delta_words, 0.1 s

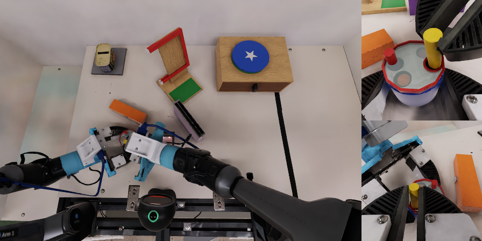R -161 503 73, -82 51 27, 31 0 95, 12. L -180 566 89, 75 50 43, 50 0 -87, 64. Camera 585, -1 96 28, 100 1 0

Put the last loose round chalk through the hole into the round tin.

R left 2 down 1 away 1 tipaway 0 close 12 L left 2 down 6 near 3 tipnear 1 tipleft 1 close 12
